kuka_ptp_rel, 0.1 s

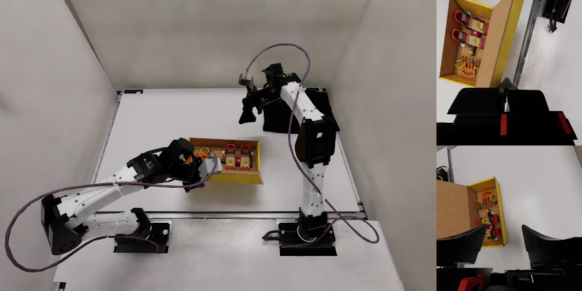R joints 13 124 118 -60 -53 -45, 436 -81 191, 6 83 -56, 95 -23 -23, 82. L joints -52 60 53 -43 16 19, 132 71 182, 17 -66 -73, -98 -22 -3, 0. Camera -209 2 946, 54 2 -84, 1 -100 -2

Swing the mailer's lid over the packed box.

R: GRIP(82.8)
L: PTP_REL {A1 1.22, A2 1.87, A3 2.02, A4 -0.80, A5 0.70, A6 1.30}
